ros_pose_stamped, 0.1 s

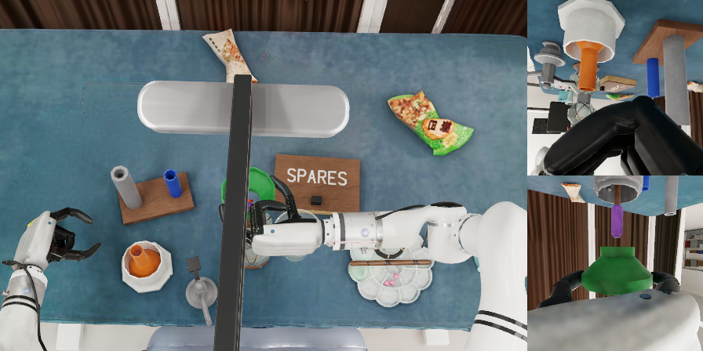R 388 4 303, 83 50 -25, -52 86 -1, 85, tips -2 81 136, -11 156 146, -18 70 92, -34 75 80, -51 77 69. L 367 292 161, 33 -80 -50, 92 40 -4, 43, tips 0 93 124, 16 131 147, 20 69 88, 37 74 78, 53 77 69. Camera 7 -18 1209, 42 0 -91, 0 -100 0
right_pose: {position: {x: 0.3883, y: 0.0043, z: 0.3034}, orientation: {x: -0.214, y: 0.763, z: 0.160, w: 0.589}}
right_gripper: {position: 0.0854}
right_thumb: {thumb_x: -0.0017, thumb_y: 0.0812, thumb_z: 0.1362}
right_index: {index_x: -0.0107, index_y: 0.1558, index_z: 0.1461}
right_middle: {middle_x: -0.0179, middle_y: 0.0695, middle_z: 0.0924}
right_ring: {ring_x: -0.0344, ring_y: 0.0747, ring_z: 0.0803}
right_little: {little_x: -0.0505, little_y: 0.0770, little_z: 0.0692}
left_pose: {position: {x: 0.3674, y: 0.2922, z: 0.1613}, orientation: {x: 0.465, y: 0.730, z: -0.288, w: 0.409}}
left_gripper: {position: 0.0426}
left_thumb: {thumb_x: -0.0005, thumb_y: 0.0933, thumb_z: 0.1239}
left_index: {index_x: 0.0165, index_y: 0.1310, index_z: 0.1469}
left_middle: {middle_x: 0.0205, middle_y: 0.0688, middle_z: 0.0875}
left_ring: {ring_x: 0.0371, ring_y: 0.0737, ring_z: 0.0777}
left_little: {little_x: 0.0531, little_y: 0.0775, little_z: 0.0691}

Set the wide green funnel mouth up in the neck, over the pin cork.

right_pose: {position: {x: 0.3883, y: 0.0042, z: 0.3034}, orientation: {x: -0.215, y: 0.762, z: 0.160, w: 0.589}}
right_gripper: {position: 0.0692}
right_thumb: {thumb_x: -0.0017, thumb_y: 0.0811, thumb_z: 0.1363}
right_index: {index_x: -0.0107, index_y: 0.1562, index_z: 0.1460}
left_pose: {position: {x: 0.3755, y: 0.3169, z: 0.1514}, orientation: {x: 0.490, y: 0.754, z: -0.249, w: 0.361}}
left_gripper: {position: 0.0401}
left_thumb: {thumb_x: -0.0003, thumb_y: 0.0927, thumb_z: 0.1246}
